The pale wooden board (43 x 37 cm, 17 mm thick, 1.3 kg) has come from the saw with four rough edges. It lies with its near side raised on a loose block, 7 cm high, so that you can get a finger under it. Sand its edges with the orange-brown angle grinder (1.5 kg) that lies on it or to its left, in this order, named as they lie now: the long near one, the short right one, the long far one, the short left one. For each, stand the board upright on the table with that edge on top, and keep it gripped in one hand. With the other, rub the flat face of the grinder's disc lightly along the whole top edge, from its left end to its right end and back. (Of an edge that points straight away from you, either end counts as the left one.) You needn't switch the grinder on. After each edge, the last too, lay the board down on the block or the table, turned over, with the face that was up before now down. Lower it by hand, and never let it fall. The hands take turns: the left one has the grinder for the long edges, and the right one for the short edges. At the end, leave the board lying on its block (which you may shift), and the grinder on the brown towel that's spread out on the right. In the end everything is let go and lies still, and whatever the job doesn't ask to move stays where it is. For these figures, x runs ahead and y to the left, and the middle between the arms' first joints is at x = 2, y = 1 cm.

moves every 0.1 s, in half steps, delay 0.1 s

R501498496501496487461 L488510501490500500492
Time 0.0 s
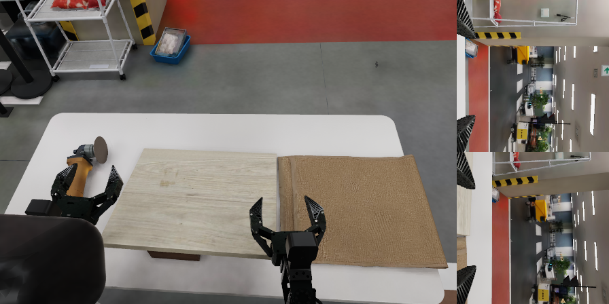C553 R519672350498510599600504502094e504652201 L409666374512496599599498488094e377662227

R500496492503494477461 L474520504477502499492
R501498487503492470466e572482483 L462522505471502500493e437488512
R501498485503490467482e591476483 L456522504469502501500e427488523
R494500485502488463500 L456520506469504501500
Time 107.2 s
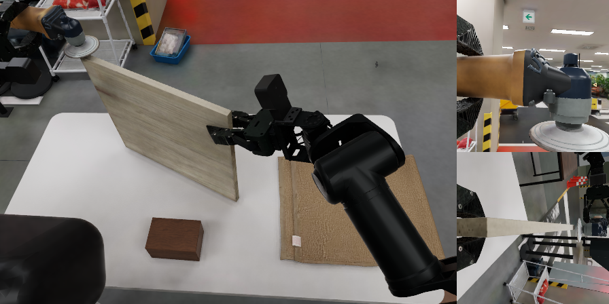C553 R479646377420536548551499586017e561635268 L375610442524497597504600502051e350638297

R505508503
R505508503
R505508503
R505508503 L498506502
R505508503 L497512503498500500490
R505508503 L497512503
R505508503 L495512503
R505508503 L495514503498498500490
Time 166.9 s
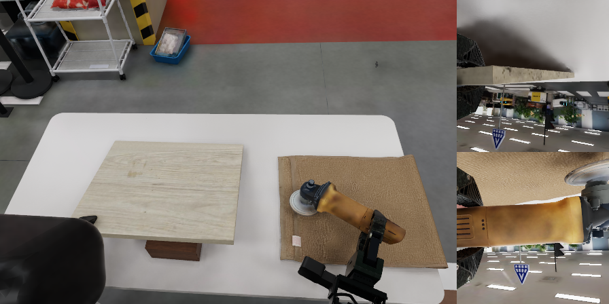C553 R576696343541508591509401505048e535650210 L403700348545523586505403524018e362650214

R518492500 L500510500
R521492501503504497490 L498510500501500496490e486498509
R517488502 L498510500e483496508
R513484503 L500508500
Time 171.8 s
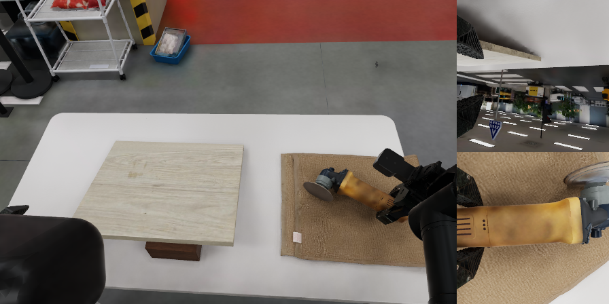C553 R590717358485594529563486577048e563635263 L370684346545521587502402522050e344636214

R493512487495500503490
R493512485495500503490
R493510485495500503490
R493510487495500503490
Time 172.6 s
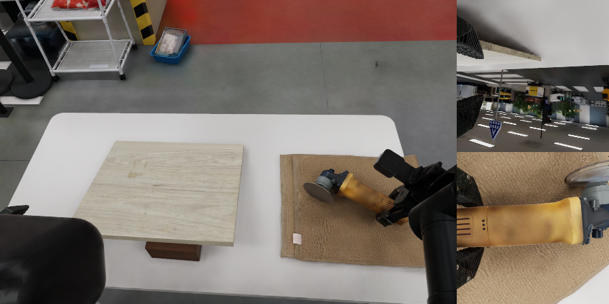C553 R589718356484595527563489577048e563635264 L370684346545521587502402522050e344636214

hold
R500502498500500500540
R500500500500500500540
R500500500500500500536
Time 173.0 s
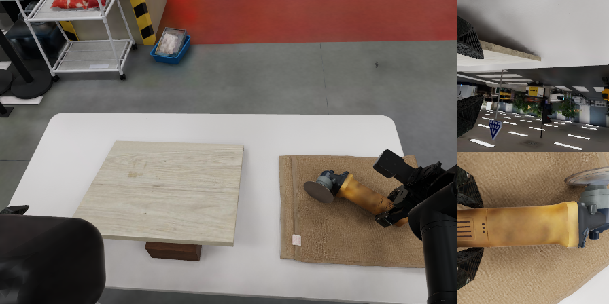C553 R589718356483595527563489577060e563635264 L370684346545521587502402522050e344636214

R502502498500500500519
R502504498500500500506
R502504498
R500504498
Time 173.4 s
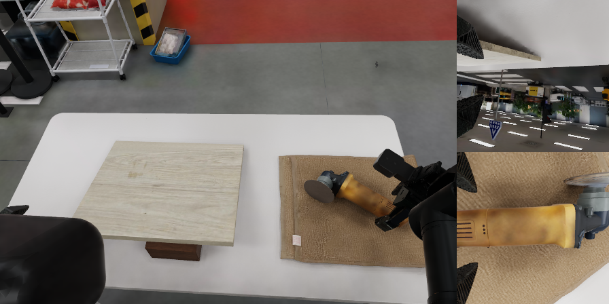C553 R589718356483595527563489577088e563634263 L370684346545521587502402522050e344636214

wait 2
R504478491
R507452484
R516426482
R516416480
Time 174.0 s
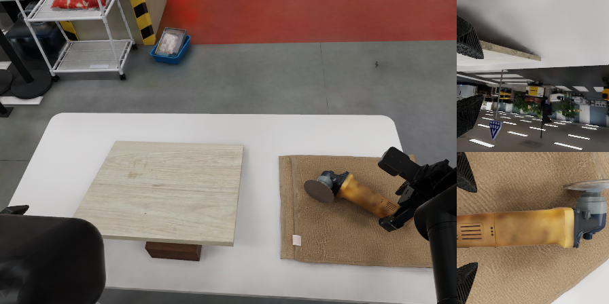C553 R590712354483595527563490577088e565632260 L370684346545521587502402522050e344636214

R518412479
R515412478
R509448488
R506482499
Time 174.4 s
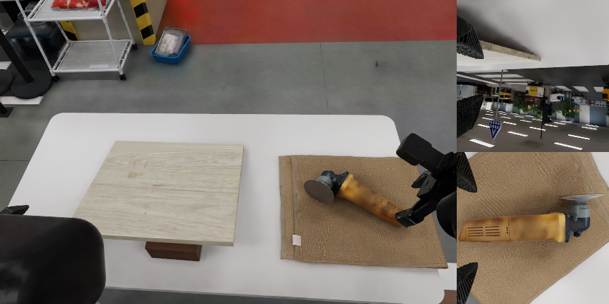C553 R593696350483595527563489577088e570626254 L370684346545521587502402522050e344636214

hold
hold
hold
hold
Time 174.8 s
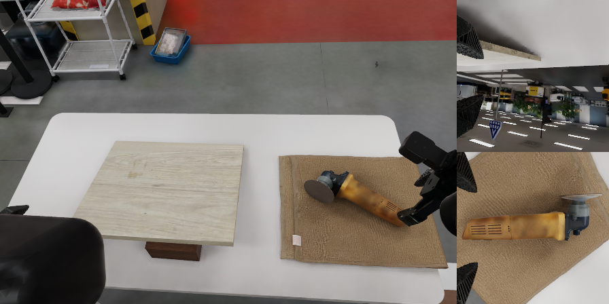C553 R593695349483595527563489577088e571626253 L370684346545521587502402522050e344636214

hold
hold
hold
hold
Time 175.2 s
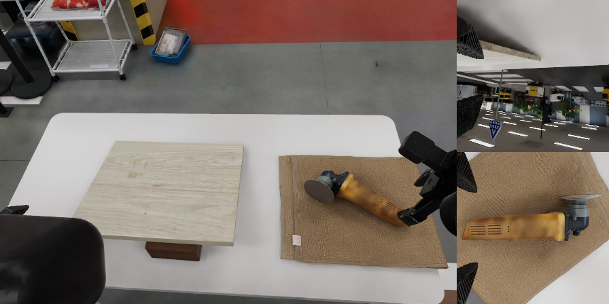C553 R593695349483595527563489577088e571626253 L370684346545521587502402522050e344636214

hold
hold
hold
hold
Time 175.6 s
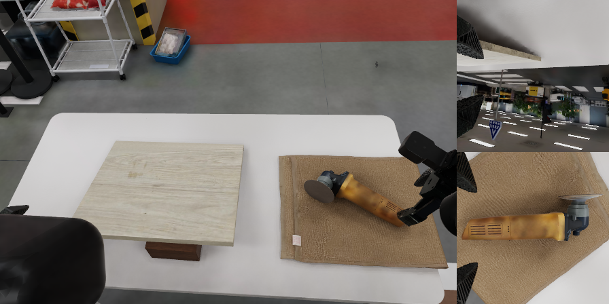C553 R593695349483595527563489577088e571626253 L370684346545521587502402522050e344636214

done
